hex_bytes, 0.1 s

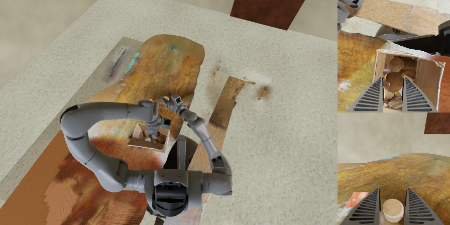R -14 1192 858, -49 36 80, 85 -1 53, 60. L -66 1094 511, 5 99 10, -13 11 -99, 45. Camera 1259, 1 86 51, 100 -1 0

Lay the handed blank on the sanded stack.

8008008008008008007D47D77FD7A78048147D9A2D
